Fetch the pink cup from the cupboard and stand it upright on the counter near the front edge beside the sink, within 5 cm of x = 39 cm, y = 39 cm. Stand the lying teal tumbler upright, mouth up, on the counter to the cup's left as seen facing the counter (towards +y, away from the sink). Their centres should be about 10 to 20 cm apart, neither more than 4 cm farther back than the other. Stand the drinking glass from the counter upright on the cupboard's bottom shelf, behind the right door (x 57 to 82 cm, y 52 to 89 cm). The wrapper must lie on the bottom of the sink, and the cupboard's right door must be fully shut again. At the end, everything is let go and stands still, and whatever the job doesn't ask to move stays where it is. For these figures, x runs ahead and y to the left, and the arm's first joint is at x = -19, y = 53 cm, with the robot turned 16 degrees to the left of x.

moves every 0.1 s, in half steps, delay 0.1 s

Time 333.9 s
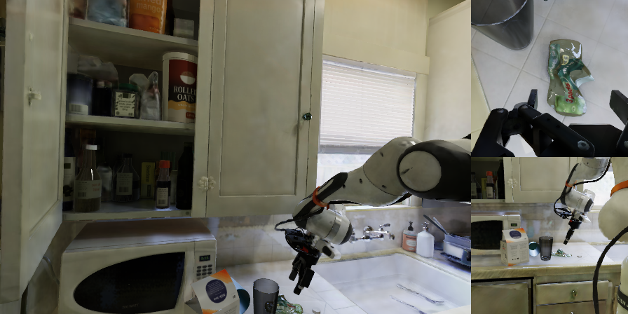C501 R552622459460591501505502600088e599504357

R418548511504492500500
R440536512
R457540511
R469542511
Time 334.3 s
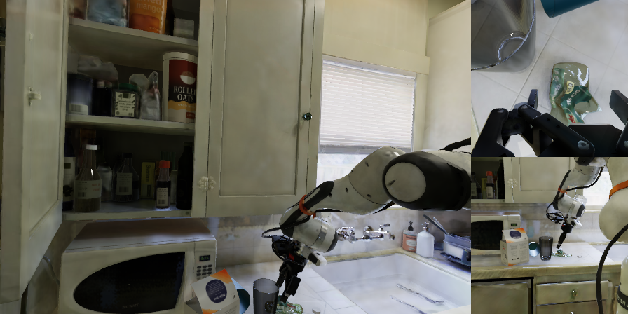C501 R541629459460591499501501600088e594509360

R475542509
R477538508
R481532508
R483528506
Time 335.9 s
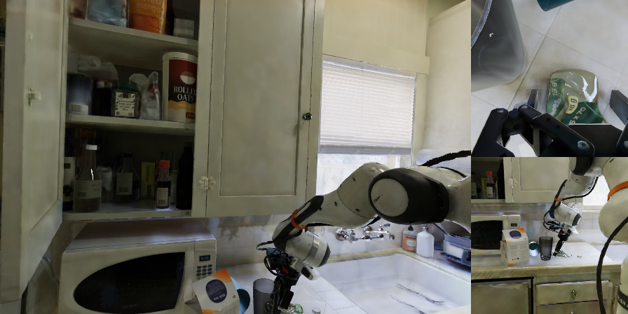C501 R537641460460592499502502600088e591516366

R496502502
hold
hold
hold
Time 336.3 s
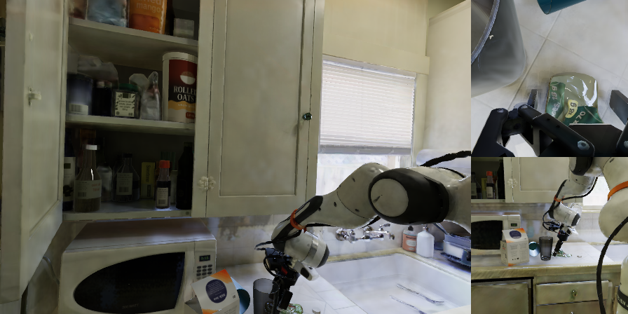C501 R536641460460592500501500600088e591516366

hold
hold
hold
R502498498500500500460
R502498498500500500460
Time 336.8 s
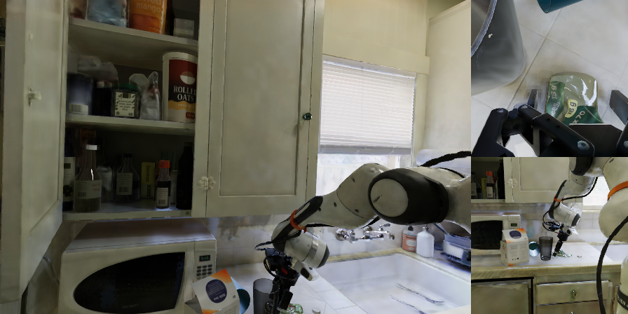C501 R536641460460592500501500600087e591517366

R500498498500500500460
R500498498500500500460
R500498498500500500460
R502502496500500500460
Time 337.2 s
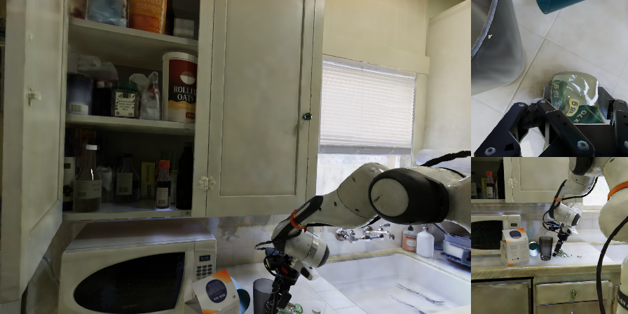C501 R536641460459591500501500600056e591516366

R502506496500500500460
R502504496500500500460
R502504496500500500460
R502504496
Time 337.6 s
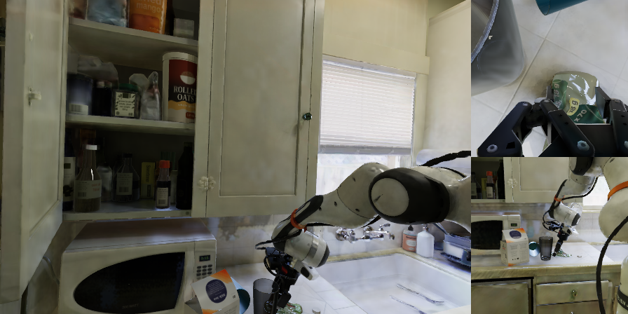C501 R536641460459591500501500600053e591516365

R502504496
R502504496
R502504496
R517460496
R532414498
R559402498500496496490
R581398495501492494490
R574422486499492494490
R582446483499490492490
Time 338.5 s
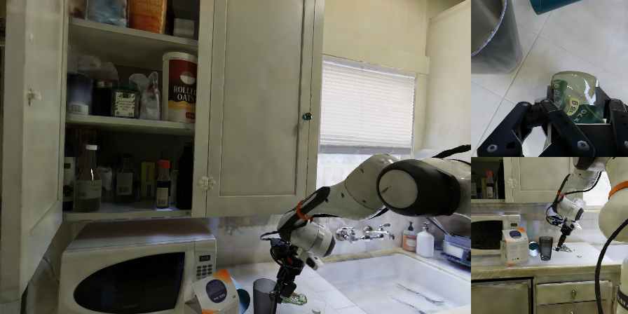C501 R542631463459591503500497600052e594512363

R589464482499488492490
R598472483499486490490
R604472485499486490490
R608468488499486490490
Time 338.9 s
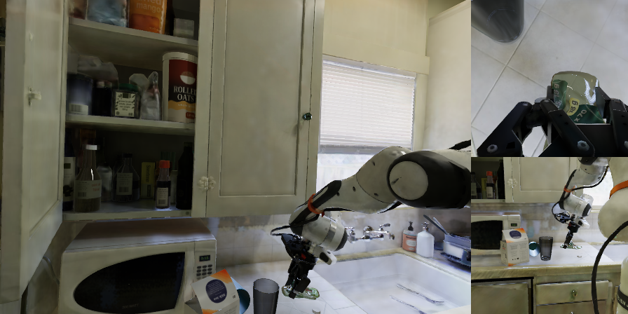C501 R554628463461592503496495600052e599508361

R606464487499486490490
R604462487499486490490
R602462487499486490490
R602462487499486490490
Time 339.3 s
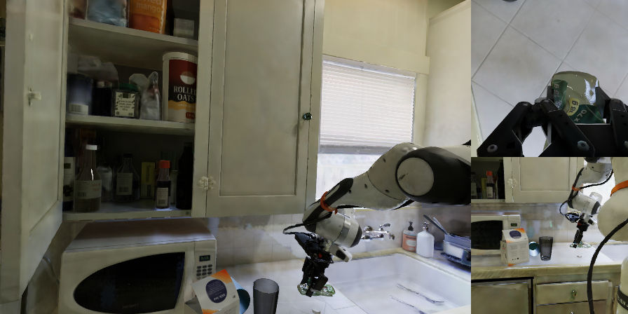C501 R570626465464593503491493599052e603505360

R602464485499486490490
R604464485499486490490
R604464487499486490490
R604464487499488490490
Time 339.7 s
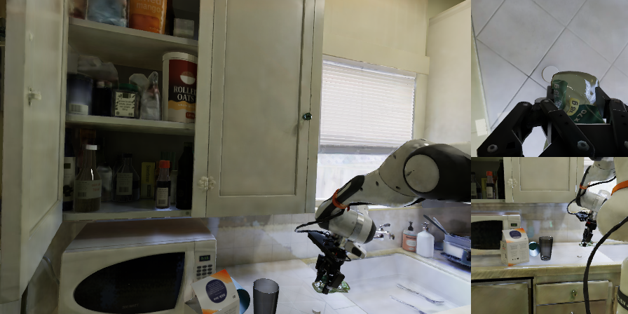C501 R584623465467594503485491598052e607504359

R602464489499488490490
R602466491499486488490
R601468493501484488490
R599470499502482486490
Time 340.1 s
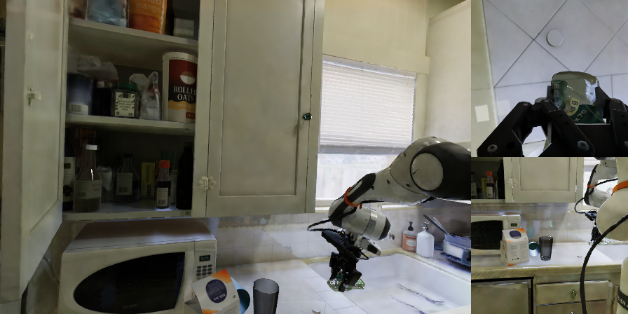C501 R599621466471595504479489597052e611503358

R598472505502480486490
R597476515504476484490
R596478523504474482490
R595486535506470479490
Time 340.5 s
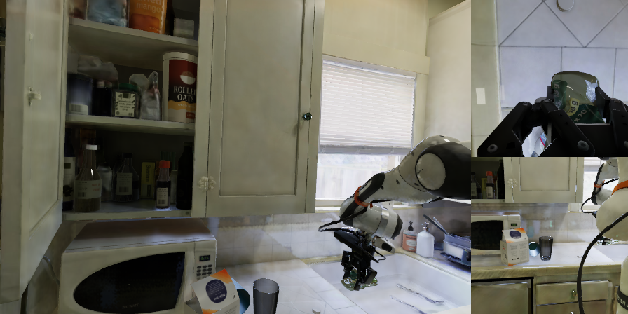C501 R613620468476597506470486594052e614503359

R594496544507468477490
R593504554509468475490
R592510562511466475490
R593510567513466473490
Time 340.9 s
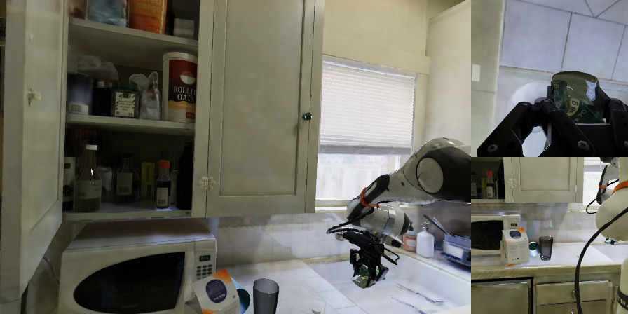C501 R625620472483598508454485588052e616504361

R595510569513466473490
R595508569513466471490
R595508571513466471490
R571502554509476477490
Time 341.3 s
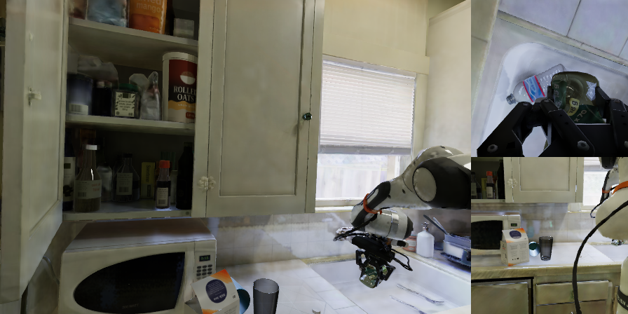C501 R637623480491599514439484577052e618509365

R567500552508478479490
R561498549508478481490
R561496549508478481490
R550494540506484485490
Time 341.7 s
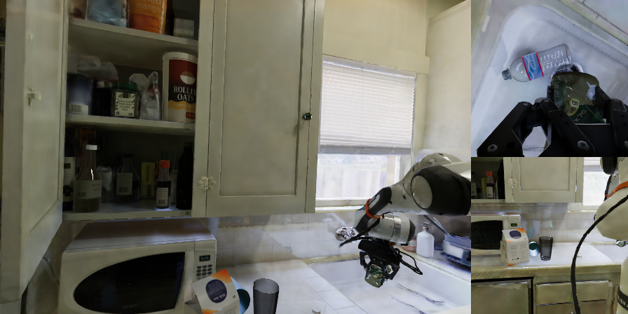C501 R646625486497598519429485569052e620513368

R544494535504486484490
R538494534504488484490
R537492532504488486490
R533492530504490486490
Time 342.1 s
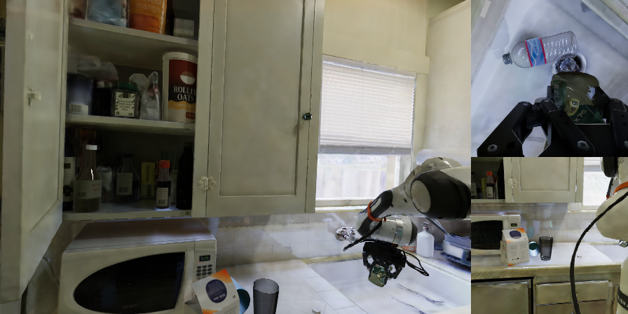C501 R651626489500598521424486564052e622515370

R533492528503490488490
R531492528503490488490
R531492528503490488490
R529490527503492488490
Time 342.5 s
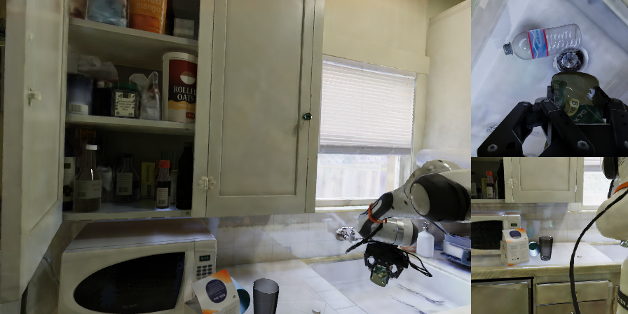C501 R654626491502597523421487560052e622517371

R524490523503494490490
R518490520501496492490
R514488518501496494490
R512486515501498494490
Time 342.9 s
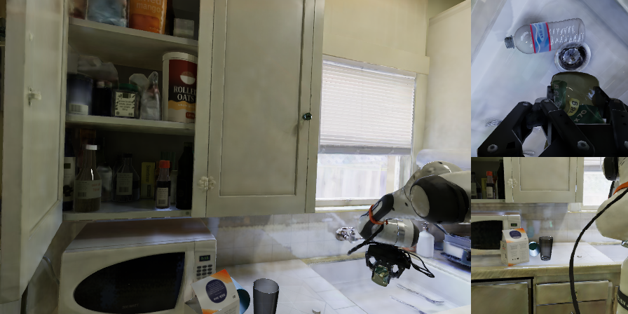C501 R656627492503597524420488558052e623518372

R510486515501498494490
R510486515501498494490
R509490513
R505494509
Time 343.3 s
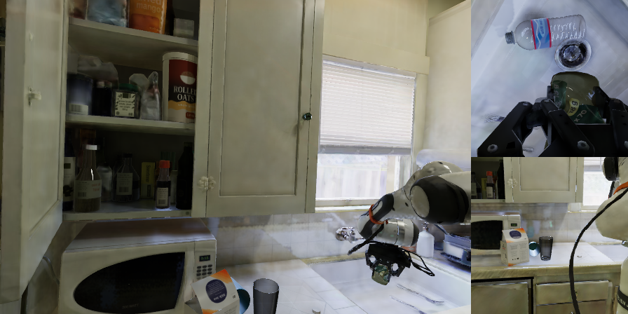C501 R657626493504597525419489557052e623518372

hold
hold
R498502496
R498500496
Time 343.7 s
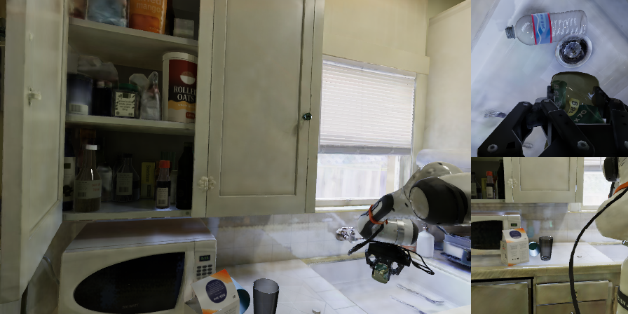C501 R657625495505597525418490556052e623519372

R496500496
R498498496
R498498496
hold
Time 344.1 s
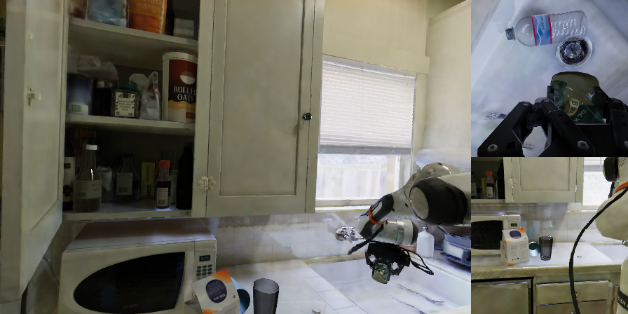C501 R657625494505597525419490557052e623519373

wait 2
R504526504
R509552511
R514578518
R517594526
R520600534
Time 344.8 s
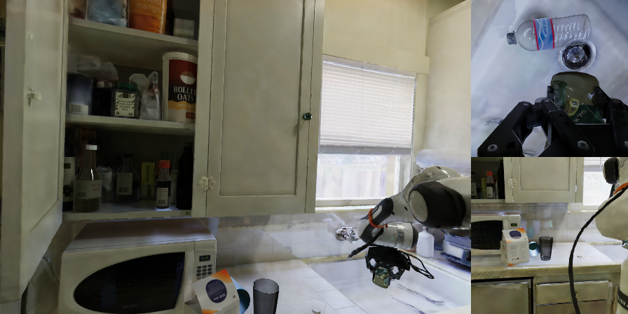C501 R658631494505597522419491558052e624522374

R520600542
R519598546506498499490
R519596546508498499490
R517594548508498499490
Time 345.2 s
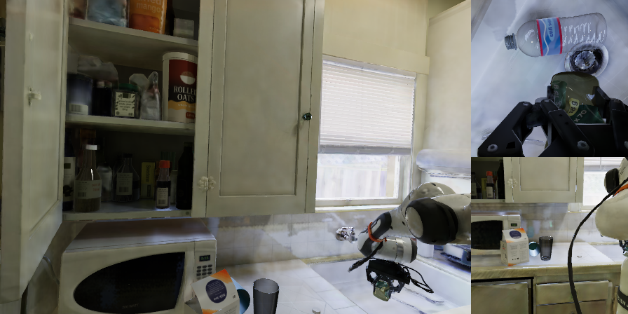C501 R660646496505598521419492558052e626532379

R517594548508498499490
R517594546508498501490
R515594546508498501490
R515596544508498501490
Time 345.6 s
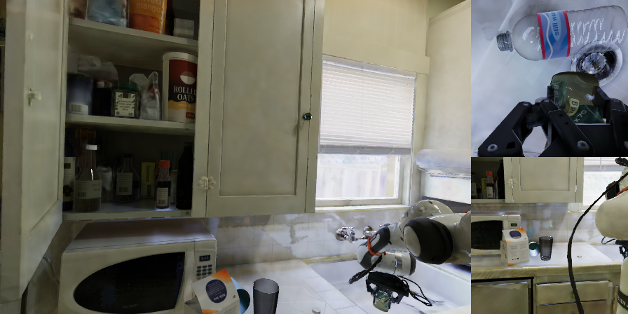C501 R663659499505598521419492558052e629545383

R512594542508498501490
R506570537508498501490
R502564532508498501490
R501554530508498501490
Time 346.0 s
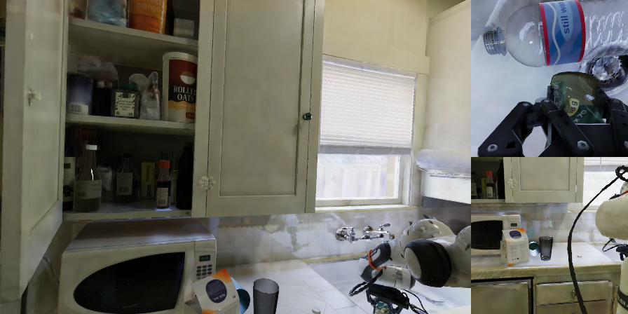C501 R665672502505598521419492558052e631558385

R499550528506500501490
R497544524
R496540520
R496534516
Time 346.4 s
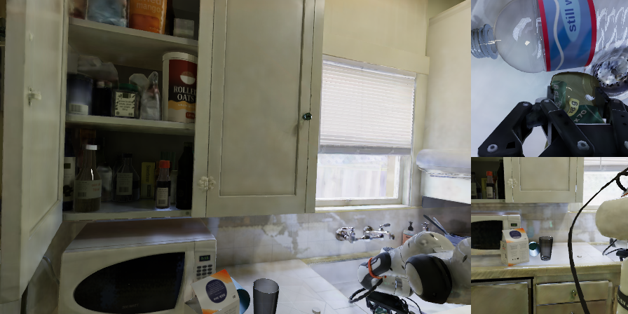C501 R666678504505597523419491558052e632567385

R496530514
R495526511
R495524511
R495524511
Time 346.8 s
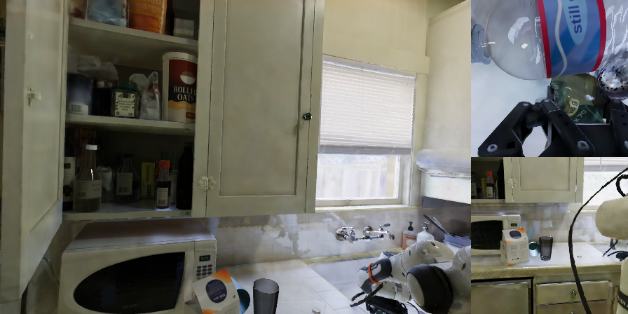C501 R666682504505597523419491558052e633573384

R495522510
R495516510
R495512508
R493512505
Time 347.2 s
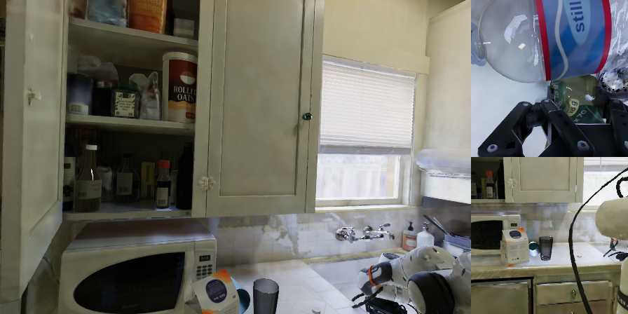C501 R666684505505597523419490558052e633577384

R494512503
R494512501
R494510501
R494510499
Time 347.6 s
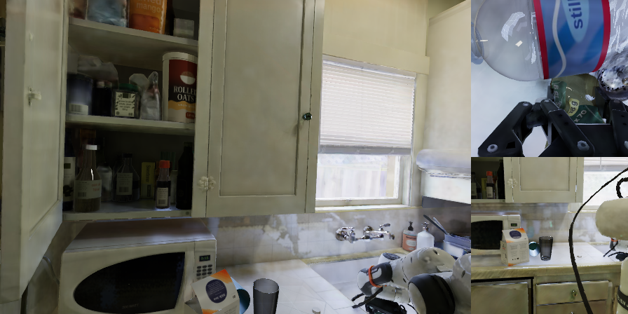C501 R666684506505597524419490558052e633578384

R494510497
R494510495
R496510496
R496510496
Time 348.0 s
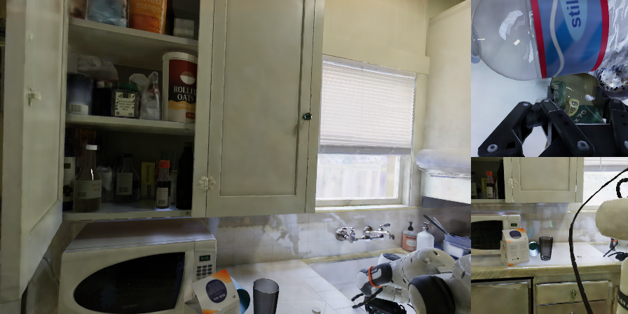C501 R666684506505597524419490558052e633579383

R496510496
R496510496
R496510496500498500537
R497510494500498500537
R497510494500498500537
R498502498500498500530
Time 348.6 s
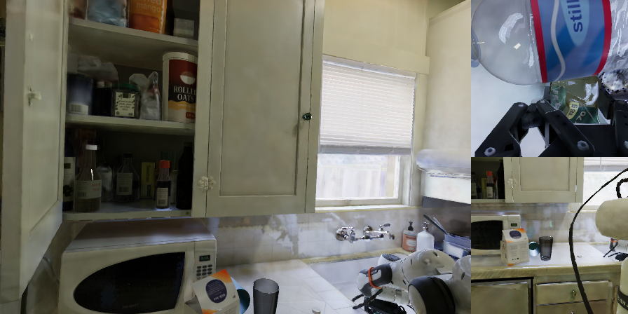C501 R665686505505597524419490558064e633579383

R501488506502498498521
R503484506502500500513
R505484507
R504486504
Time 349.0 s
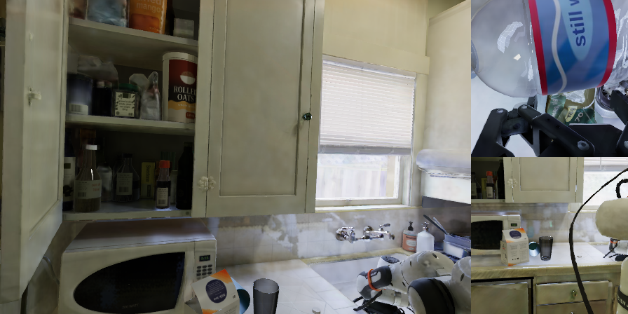C501 R665687505505597524419490558089e633580383

R504488504
R502492502
R500496498
hold
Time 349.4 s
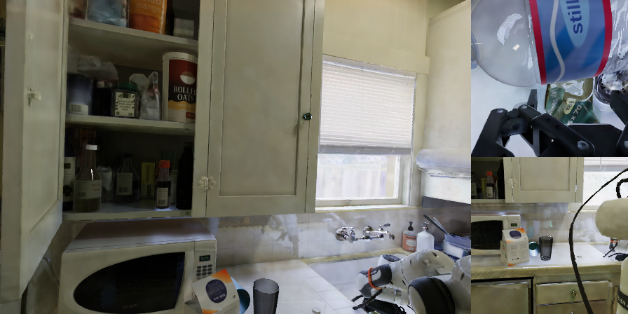C501 R665685506505597525419489558089e633579383

R498502496
R498502496
R498502496
R498502496
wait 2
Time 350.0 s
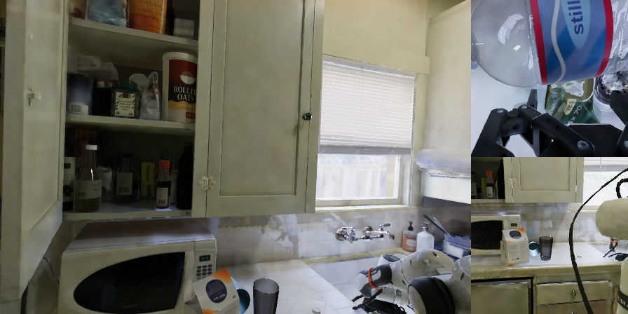C501 R665685506505597524419490558089e633579383

hold
hold
hold
hold
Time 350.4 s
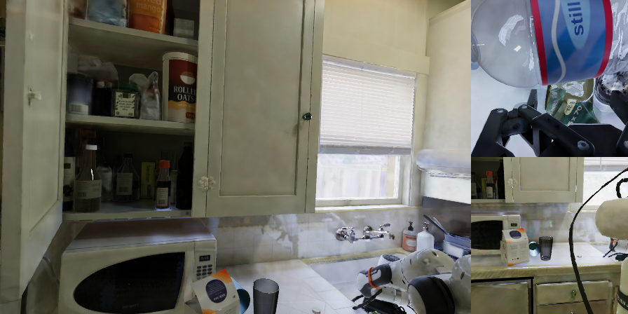C501 R665685506505597524419490558089e633578384

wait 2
R497452494
R493404487
R484360482
R473332475
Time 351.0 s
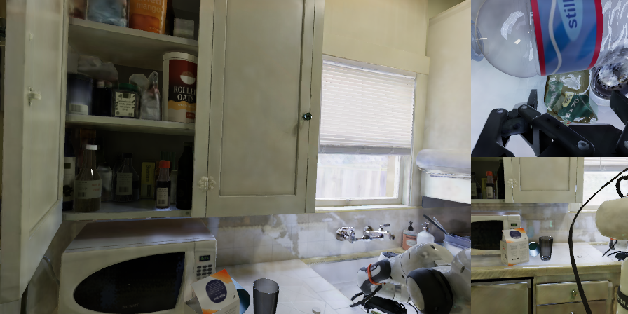C501 R665680506505597525419489557089e632571384

R461326468
R454332463
R452342461
R452350461
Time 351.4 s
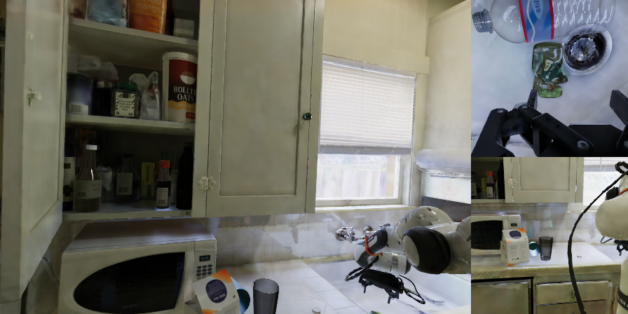C501 R660653507505596526419489557089e628547384

R450352460
R448352462
R440356459500506502500
R433360454502506502500
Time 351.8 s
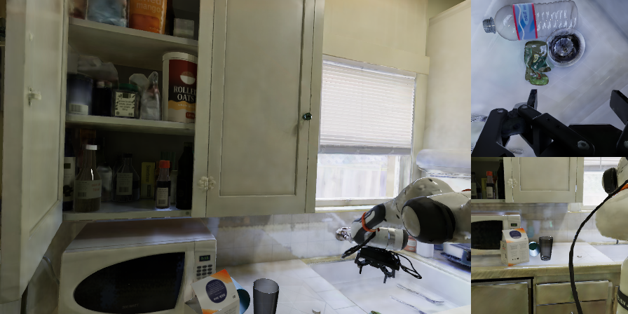C501 R653630504503596526418488556089e623528378

R425370448504508504500
R420376441504508504500
R418384439506508505500
R418386439506508505500
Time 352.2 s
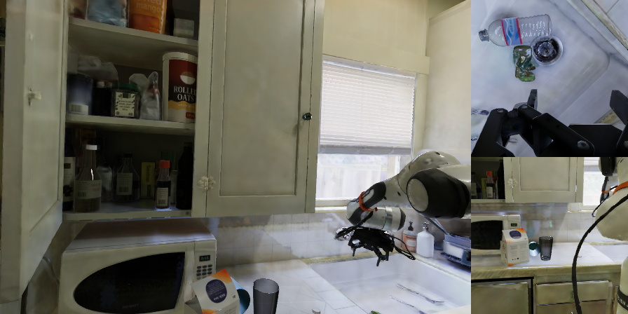C501 R641610498500596529419483556089e618513368

R420388441508508505500
R422390443508508503500
R423390447510508503500
R425388450510510503500
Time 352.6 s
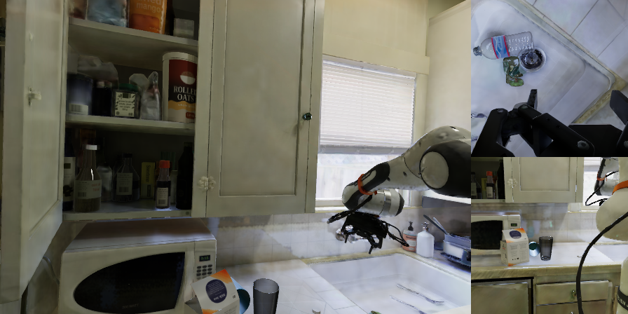C501 R627594490496594533421477557089e615500355

R425386452512510503500
R425386454512510501500
R424382456514510504500
R424380457514510504500
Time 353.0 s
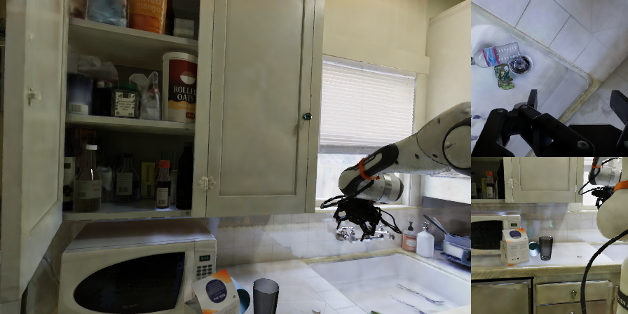C501 R614578482493593537424471558089e614492342

R426374460517510506500
R426370462519512508500
R426364462523512513500
R425358466525514515500
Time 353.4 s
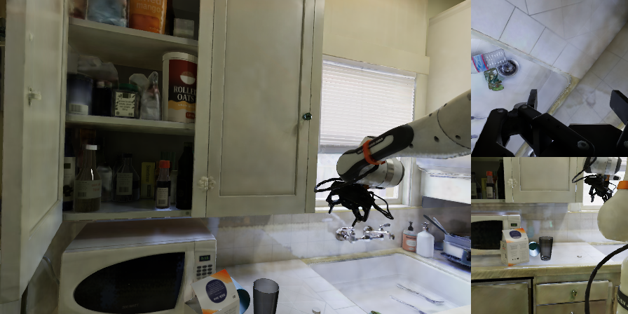C501 R601560475489589544427463558089e615486329

R429352468530516517500
R433348473534518520500
R436346475538518522500
R440344477540520524500
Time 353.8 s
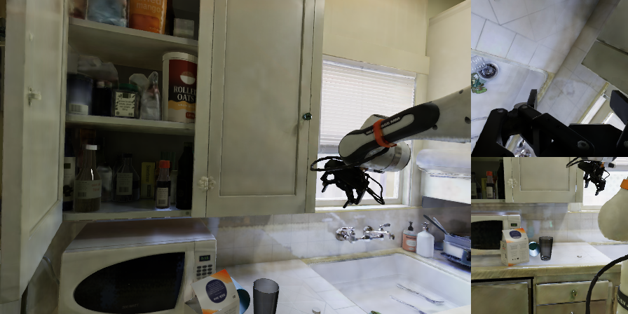C501 R590539469482581556436447555089e618483315

R446346482541520529500
R449346484543522531500
R455350489545522531500
R459354489545522533500
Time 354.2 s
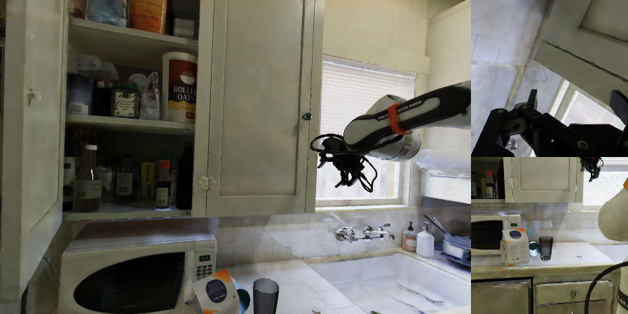C501 R581518464476565572450428548089e621482304

R463356492545520533500
R465356492545520533500
R466354494545520533500
R464352494545520533500
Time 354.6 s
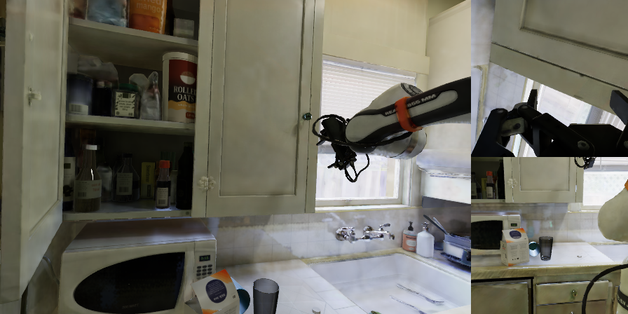C501 R576498461473543586468412534089e621483296

R462352494545520533500
R460354494544520535500
R458354495544518535500
R458354495544518535500
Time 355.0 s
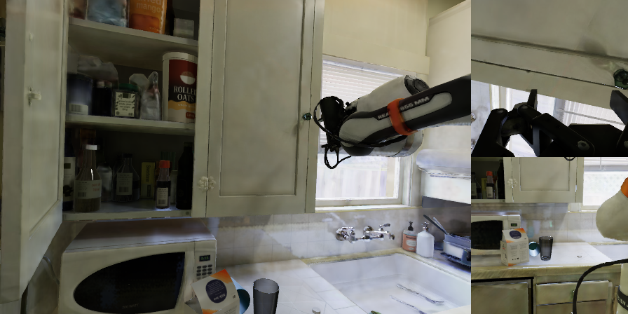C501 R571478458477519595486402516089e614483292

R468388502531512528500
R479422510518506518500
R489446513509502513500
R492454515507500511500
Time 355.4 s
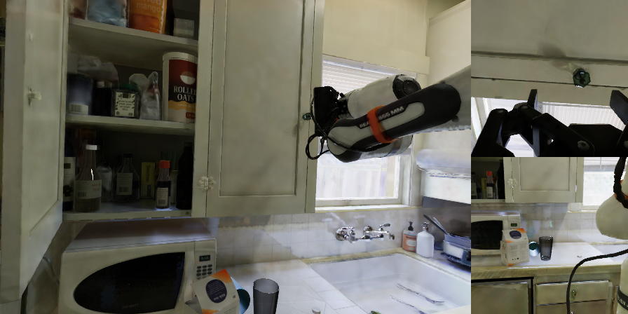C501 R567468456482504598495400503089e603485290

R490458517507498511500
R488460517507498511500
R488464517505498509500
R490472515503498506500
